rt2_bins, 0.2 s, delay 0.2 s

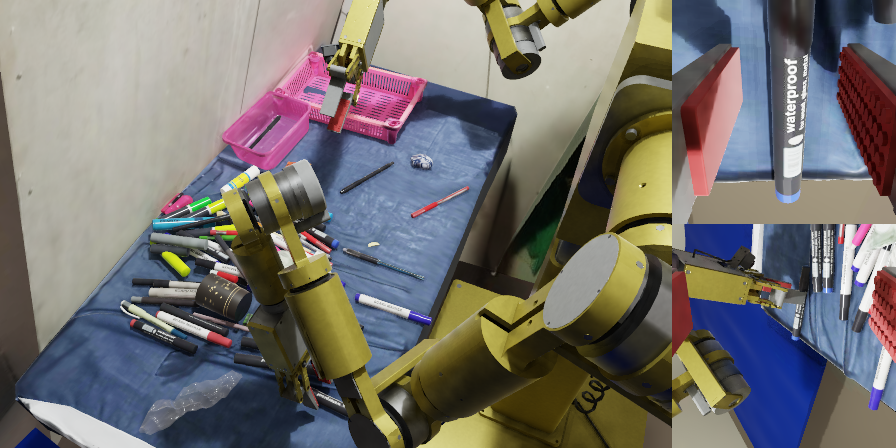R 450 59 270, -4 84 -54, 11 -53 -84, 65. L 326 378 37, -25 0 -97, -3 -100 1, 36. Camera 119 747 865, 29 -61 -74, -91 -43 0

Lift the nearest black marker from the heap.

0 128 128 128 127 129 127 47 127 128 125 128 128 128 138
